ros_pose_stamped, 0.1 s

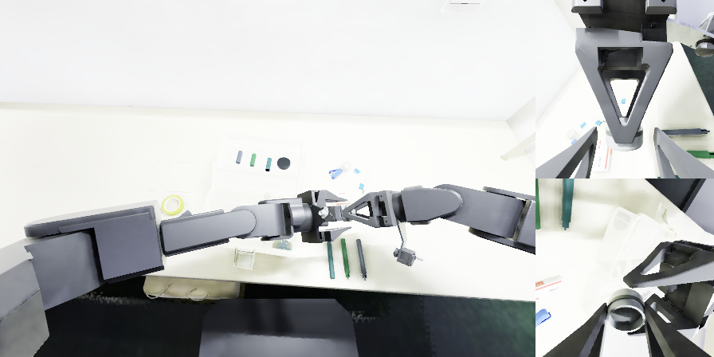R 420 -149 166, 16 75 -64, -32 66 68, 35. L 418 -131 164, 19 -94 -29, -94 -8 -34, 54. Base. Camera 219 25 645, 52 1 -86, 0 -100 -1
right_pose: {position: {x: 0.4201, y: -0.1488, z: 0.1658}, orientation: {x: -0.118, y: 0.899, z: 0.397, w: 0.141}}
right_gripper: {position: 0.0347}
left_pose: {position: {x: 0.4176, y: -0.1311, z: 0.1635}, orientation: {x: 0.520, y: -0.613, z: 0.521, w: 0.287}}
left_gripper: {position: 0.0544}
base: {forward: 0.0000, left: 0.0000, turn_left: 0.000}

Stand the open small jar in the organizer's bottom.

right_pose: {position: {x: 0.4246, y: -0.1499, z: 0.1501}, orientation: {x: -0.088, y: 0.920, z: 0.359, w: 0.132}}
right_gripper: {position: 0.0208}
left_pose: {position: {x: 0.4154, y: -0.0860, z: 0.1709}, orientation: {x: 0.521, y: -0.614, z: 0.520, w: 0.284}}
left_gripper: {position: 0.0555}
base: {forward: 0.0000, left: 0.0000, turn_left: -0.001}
